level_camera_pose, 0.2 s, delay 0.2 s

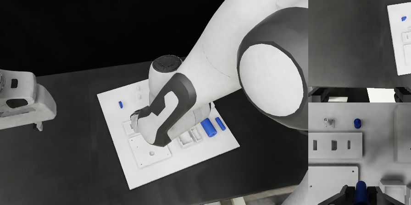R 33 727 431, 1 100 0, 93 0 38, 15. L -297 498 281, 2 100 -1, 97 -2 23, 78. Camera 796, 0 81 58, 100 0 0
R508682358501600500593500538015 L426624320502600499597498523078

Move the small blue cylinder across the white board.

R503681345500600500593500538000
